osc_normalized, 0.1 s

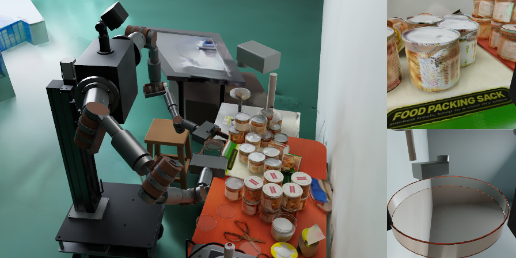R 436 -200 281, 9 99 -7, -100 9 2, 70. L 472 122 111, 89 -46 -8, -46 -89 1, 72. Camera 493 -1562 1330, -8 82 -56, 99 10 0

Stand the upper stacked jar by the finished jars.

[0.000, 0.000, 0.000, 0.000, 0.000, 0.000, -0.89, -0.043, 0.132, 0.036, 0.003, 0.019, 0.040, -1.00]
